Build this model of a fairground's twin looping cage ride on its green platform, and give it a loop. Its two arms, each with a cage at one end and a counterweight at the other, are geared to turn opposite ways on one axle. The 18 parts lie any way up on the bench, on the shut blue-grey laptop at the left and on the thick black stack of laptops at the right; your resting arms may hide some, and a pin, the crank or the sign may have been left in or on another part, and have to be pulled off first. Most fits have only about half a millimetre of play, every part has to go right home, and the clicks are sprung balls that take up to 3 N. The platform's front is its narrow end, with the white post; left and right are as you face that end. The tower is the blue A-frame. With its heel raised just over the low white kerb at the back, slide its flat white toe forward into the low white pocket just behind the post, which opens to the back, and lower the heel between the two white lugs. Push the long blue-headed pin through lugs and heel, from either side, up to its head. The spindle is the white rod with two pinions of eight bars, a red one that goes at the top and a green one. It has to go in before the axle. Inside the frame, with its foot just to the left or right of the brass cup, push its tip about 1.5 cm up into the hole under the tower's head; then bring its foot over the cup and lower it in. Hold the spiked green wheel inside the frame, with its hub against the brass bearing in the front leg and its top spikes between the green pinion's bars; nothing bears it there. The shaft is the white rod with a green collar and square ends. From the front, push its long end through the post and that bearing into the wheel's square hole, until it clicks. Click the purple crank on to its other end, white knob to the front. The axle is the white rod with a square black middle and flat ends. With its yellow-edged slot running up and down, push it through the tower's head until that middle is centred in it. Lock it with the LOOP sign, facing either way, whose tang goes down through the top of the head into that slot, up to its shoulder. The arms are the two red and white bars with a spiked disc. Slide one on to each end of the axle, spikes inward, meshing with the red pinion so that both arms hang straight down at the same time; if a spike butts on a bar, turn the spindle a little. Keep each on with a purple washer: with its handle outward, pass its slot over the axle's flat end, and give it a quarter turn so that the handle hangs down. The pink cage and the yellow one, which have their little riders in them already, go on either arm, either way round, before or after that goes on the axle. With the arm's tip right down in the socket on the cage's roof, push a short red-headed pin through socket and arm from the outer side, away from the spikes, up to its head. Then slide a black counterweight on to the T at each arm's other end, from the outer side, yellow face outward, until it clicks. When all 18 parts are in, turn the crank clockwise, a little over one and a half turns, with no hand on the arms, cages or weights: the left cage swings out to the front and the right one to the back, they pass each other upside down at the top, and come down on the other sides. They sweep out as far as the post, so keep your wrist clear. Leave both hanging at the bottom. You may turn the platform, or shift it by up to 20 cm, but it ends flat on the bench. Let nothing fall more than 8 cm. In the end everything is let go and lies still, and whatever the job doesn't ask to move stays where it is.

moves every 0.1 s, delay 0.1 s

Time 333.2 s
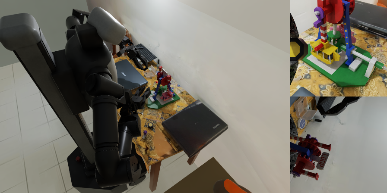C548 R500683434541508591589475462024e471645295 L500701502563564456438576521037e381628536

L533486536492478503490e502523496
L529488533489478504490e504526495
L525490532486477506490e506528494
L519493525482478508490e508529493
L514495516479480510490e511529492
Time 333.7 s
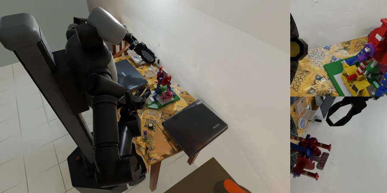C548 R500683434541508591589475462024e471645295 L514696520571565472430566474037e383642533

L509497505476483511490e513529492
L505496492473487512490e515529491
L501495480471490513490e517528490
L499491469469494513490e519526490
L496485458468498513490e521525489
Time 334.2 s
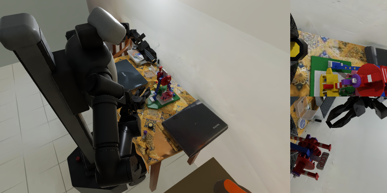C548 R500683434541508591589475462024e471645295 L514696513561564454428522435037e390656528

L494479453468501512490e522523489
L492471449469504511490e522520489
L490466450471506510490e522518489
L488462452472508509490e522515490
L486460456474510507490e520513490
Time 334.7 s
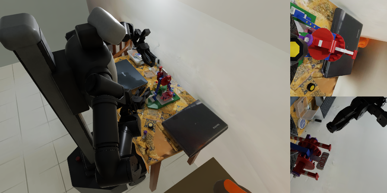C548 R500683434541508591589475462024e471645295 L508682487543540419423469444037e401666523

L485461463478510506490e518511491
L485464470481509505490e516509492
L487469478485508504490e513506494
L491477485489506502490e510504496
L495486492494503501490e506502497
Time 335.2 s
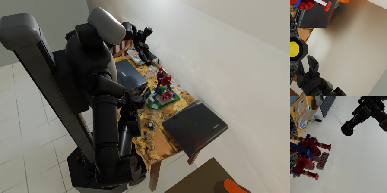C548 R500683434541508591589475462024e471645295 L501666473527515405420448470037e408670520

L498495497e503501499
L499498499
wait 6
L501500501e501500500
L504500502500500498490e501500500
L508499504500499495490e501501499
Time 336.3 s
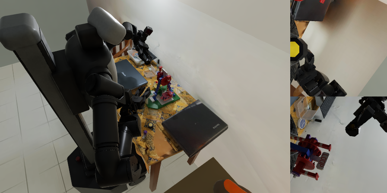C548 R500683434541508591589475462024e471645295 L501664472526513404420448471037e409671519

L511499505500498493490e502502498
L514499507500498492490e502503497
L516500510500497490490e503503497
L518500511500497489490e503503496
L519501512501497488490e504504496
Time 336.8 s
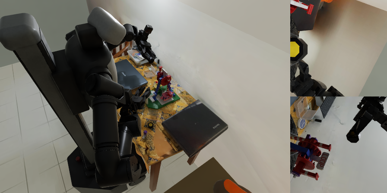C548 R500683434541508591589475462024e471645295 L508663476532508406413463467037e410672518

L520502512501496486490e504504495
L520501513502496485490e504505495
L518504513503496485490e504505494
L517504513503496484490e504505494
L515505512503496484490e504505494
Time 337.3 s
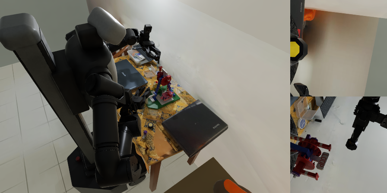C548 R500683434541508591589475462024e471645295 L517664483539503408409487461037e412674515

L513507512504496484490e504505493
L511508510505496484490e504505493
L509510509506496485490e504505493
L507512507506496485490e504505493
L505513505506497485490e504505493
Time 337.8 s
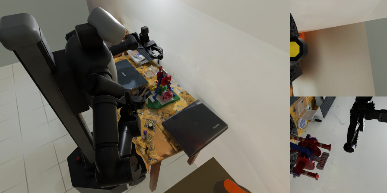C548 R500683434541508591589475462024e471645295 L523667489547499412414523454037e414676512

L503514502507497486490e505505493
L501514500507498487490e504505493
L499514499507498487490e504504493
L498516498507499488490e504504493
L497514497506499489490e504503494
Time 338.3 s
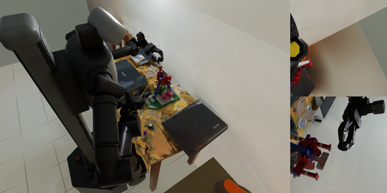C548 R500683434541508591589475462024e471645295 L523673489549498413425550456037e416679509

L497514496506499490490e503503495
L496512495506499491490e503503495
L496512494505500493490e503503495
L496510495504500494490e503502496
L497509496503500495490e502501497
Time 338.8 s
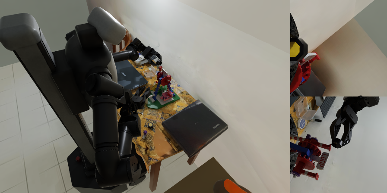C548 R500683434541508591589475462024e471645295 L521679487550499413435565462037e417680506

L497506497502500497490e502501498
L499505498e501501499
L500502499e501500500
hold
hold
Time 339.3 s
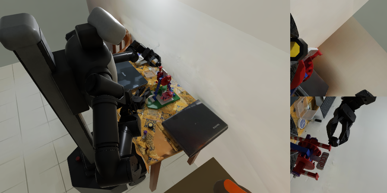C548 R500683434541508591589475462024e471645295 L520680486550499413436568463037e418680505

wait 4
L500500499
L501500497501500499490
L502500496
L502499496
L502498496
L502498496
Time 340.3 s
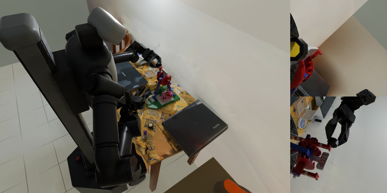C548 R500683434541508591589475462024e471645295 L521681484550500413437569463037e418681505

L502499495501500501490
L502499496
L501499497
hold
hold
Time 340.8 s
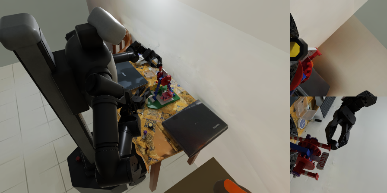C548 R500683434541508591589475462024e471645295 L522680483550501413437568464037e418681505

L500500499
L501500498
L501500498
L501500498
L501499498
L500500498
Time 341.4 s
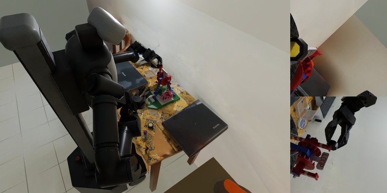C548 R500683434541508591589475462024e471645295 L522680482550501413436568464037e418681505

L500500498
L501499497
L502499496
L501499497
hold
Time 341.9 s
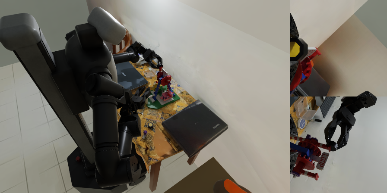C548 R500683434541508591589475462024e471645295 L523680481550501413436568464037e418681504

hold
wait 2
L500499498
L501499497501499500490
L501500497
L501500497
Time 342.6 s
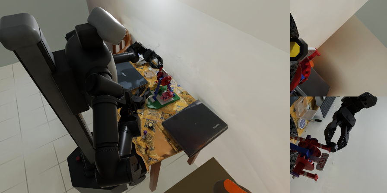C548 R500683434541508591589475462024e471645295 L523680480551502414437569464037e417681504

hold
L501500498
L502501496
L502501495
L502500496
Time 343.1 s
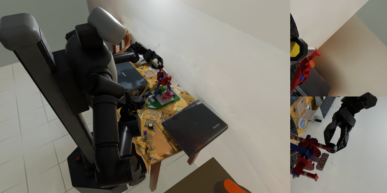C548 R500683434541508591589475462024e471645295 L524680479551502414437569464037e417681504

L501500498
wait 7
L500500499500501500519
L500500499500501500519
L500500499500500500517
L500501501500500500508
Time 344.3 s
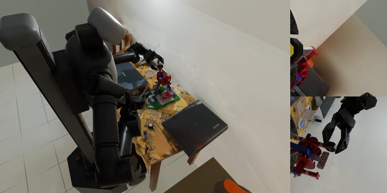C548 R500683434541508591589475462024e471645295 L524680478550501414437569464050e418682503

hold
L500502501
hold
hold
L490487519
L480473535
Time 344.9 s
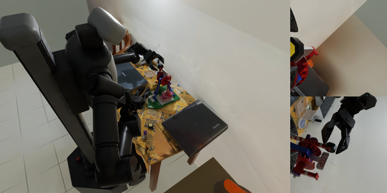C548 R500683434541508591589475462024e471645295 L523679479550501413436568464055e417681504

L476466546
L476468544502498501500
L486482526
L494496510
L498503500
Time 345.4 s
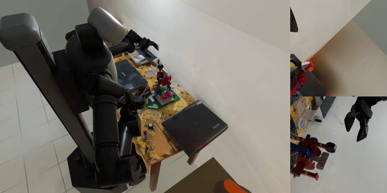C548 R500683434541508591589475462024e471644295 L515666495551502414437569464055e410676513

L499502501
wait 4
R498503500499498499500e502499500
R493510500495493496500e509493499
R487520498489487493500e518484498
R481531495484481490500e528476499
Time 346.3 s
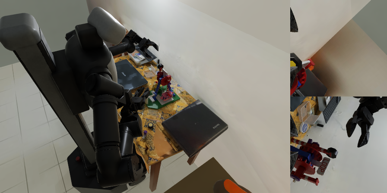C548 R497687434532513594591468473024e476640295 L514666495551502414437569464055e410676513

R477540490479475487500e536470502
R477549481475470485500e543465507
R480553472473467484500e548462514
R486556464471465483500e552461522
R496555456469464481500e551461529
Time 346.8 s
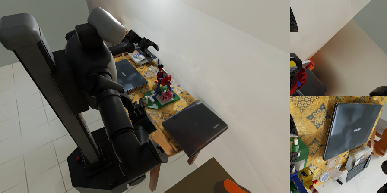C548 R485712423491552585576449539024e497624301 L514666495551502414437569464055e410676513

R503552452467461481500e554462540
R514542455469463481500e552466548
R525531463473466480500e544472552
R530521473475468481500e538477555
R533513484478471482500e532482556
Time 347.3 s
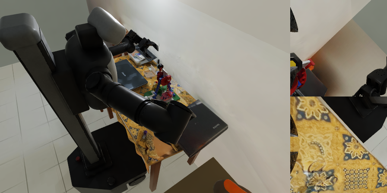C548 R493733400477593530515473595024e519609323 L514666495551502414437569464055e410676513

R531506496483475483500e525487553
R526502503487479485500e519491548
R519499507490483489500e513494540
R514498509493488492500e508497530
R509498508496493495500e504499518
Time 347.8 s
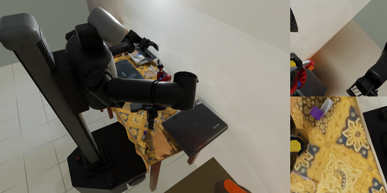C548 R505734400495600502477497597024e529603344 L514666495551502414437569464055e410676513

R503499504499497498500e502500507
hold
hold
hold
hold
R500503500499500499529
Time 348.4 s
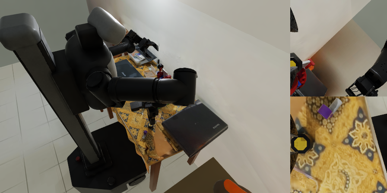C548 R506733401497600501474498597024e530603348 L514666495551502414437569464055e410676513

R500505500498500498529
R498506499498500499522
R498506500499500500508
R499506500
R501506500
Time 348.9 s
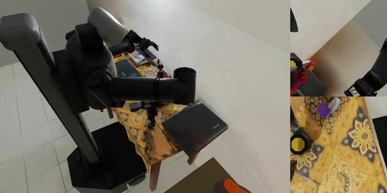C548 R506736401499600499475501597052e531605350 L514666495551502414437569464055e410676513

R500506501
R500506500
R500505500
R501505500
R501505500
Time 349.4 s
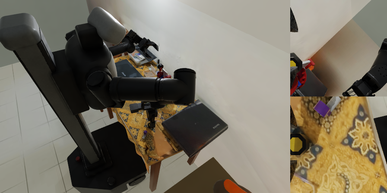C548 R506739401499600499475501597052e531607352 L514666495551502414437569464055e410676513

R500505500
R500505500
R500505500
R500505501
R500505501
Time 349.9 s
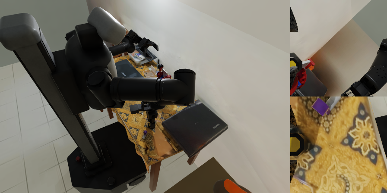C548 R506741400499600499475501597052e532609353 L514666495551502414437569464055e410676513

R500505501
R501503500
hold
hold
hold
R500500500500500499460
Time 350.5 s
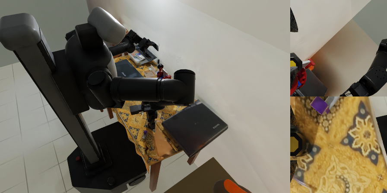C548 R506742401499600499475501597052e532610353 L514666495551502414437569464055e410676513

R500500500500500500460
R498500499500499501460
R499500499500500500464
R499500499500500500464
R499500499500500500464
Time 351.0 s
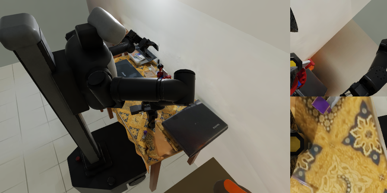C548 R506742401499600499474501597037e531608352 L514666495551502414437569464055e410676513

R499477499
R499453500
R502440503
R503439504
R504463504
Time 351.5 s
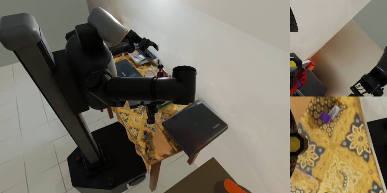C548 R505722400498600498475502597037e528599345 L514666495551502414437569464055e410676513

R504487504
hold
hold
hold
R501497501501501501490e498499496
R506490505504505502490e493497484
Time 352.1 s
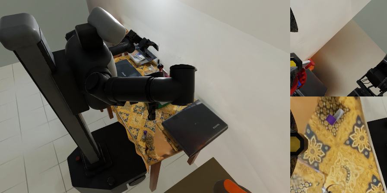C548 R506718401498600500474500597037e524594338 L514666495551502414437569464055e410676513

R515479512509510503490e485496468
R520466521515513505490e477498454
R521453531522514507490e470504445
R520439541528514508490e465514443
R516426547533512509490e464526446
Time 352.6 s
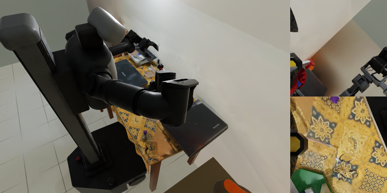C548 R512699413488594531496469595037e514598319 L514666495551502414437569464055e410676513

R512414550537509509490e465537454
R507405547538505508490e470544464
R503403539537502507490e477546476
R499411528533500505490e483543486
R498430516526499503490e489532493
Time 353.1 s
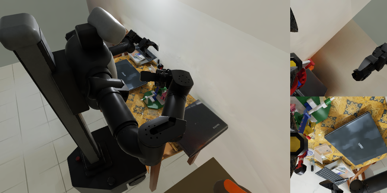C548 R512653434479555581511419557037e501615302 L514666495551502414437569464055e410676513

R497456508516498502490e495522498
R500479504507499501490e499510500
R502493501
hold
hold
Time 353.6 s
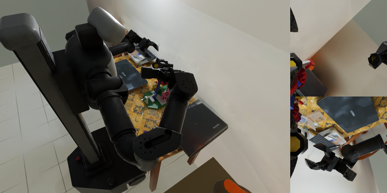C548 R512643436477543587512412546037e499622301 L514666495551502414437569464055e410675515

hold
L502503495503501502500e502498503
L508510487513503508500e503490511
L514517483523504514500e505481520
L515519489529501515500e505475525
L512519498528498512500e502476522
L507511502520498507500e501483515
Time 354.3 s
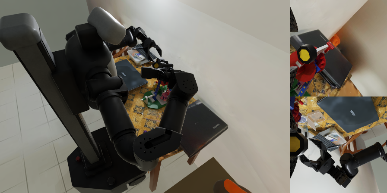C548 R512643436477543587512412546037e499622301 L520677492546545423421561488055e411669521

L503502500508500502500e502492507
hold
hold
hold
hold
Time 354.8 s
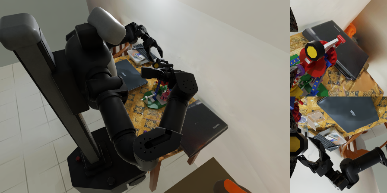C548 R512643436477543587512412546037e499623301 L521678492545551427420560493055e411665524

hold
R506500500500502501490e499505500
R525502497500507505490e498514500
R548505492501513512490e496526501
R566512488502518518490e496538505
R572522485502519525490e496548511
R567534486503516531490e499554519
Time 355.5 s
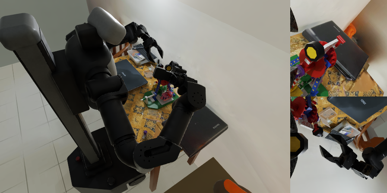C548 R536647431488537592544419539037e498637305 L521677492545551427420560493055e411665524

R554544493504512536490e502556528
R536552504504506539490e505555537
R515552518504499539490e507551545
R497547531505494538490e510544551
R483537540505489535490e510536553
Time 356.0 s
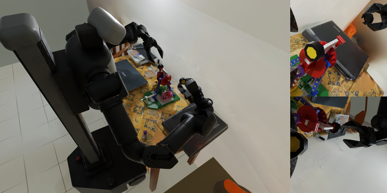C548 R551672435474519595588464532037e500662322 L521677492545551427420560493055e411665524

R474528542505486530490e511527552
R472517539504486524490e509518546
R476510531503489518490e507511535
R485504519502493510490e504506521
R494502507500497504490e502502509
